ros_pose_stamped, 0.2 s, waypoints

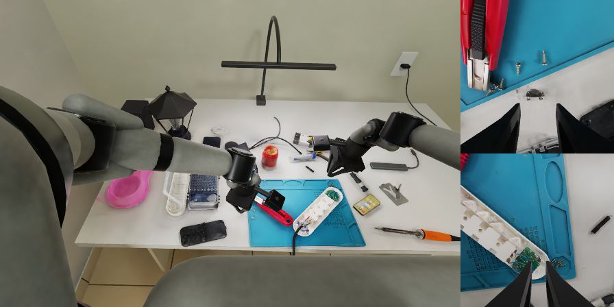R 490 -249 107, 0 26 -97, 99 -14 -4, 13. L 415 17 39, 0 0 -100, -90 43 0, 33. Base. Camera 61 60 639, 69 -1 -73, 0 -100 1
right_pose: {position: {x: 0.4898, y: -0.2491, z: 0.1067}, orientation: {x: -0.750, y: -0.648, z: -0.086, w: 0.099}}
right_gripper: {position: 0.0128}
left_pose: {position: {x: 0.4154, y: 0.0168, z: 0.0390}, orientation: {x: 0.532, y: -0.847, z: -0.002, w: 0.001}}
left_gripper: {position: 0.0328}
base: {forward: 0.0000, left: 0.0000, turn_left: 0.000}

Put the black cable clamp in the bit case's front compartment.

right_pose: {position: {x: 0.4899, y: -0.2485, z: 0.1066}, orientation: {x: -0.750, y: -0.649, z: -0.086, w: 0.098}}
right_gripper: {position: 0.0140}
left_pose: {position: {x: 0.4159, y: 0.0175, z: 0.0337}, orientation: {x: 0.531, y: -0.847, z: 0.001, w: 0.001}}
left_gripper: {position: 0.0338}
base: {forward: 0.0000, left: 0.0000, turn_left: -0.001}
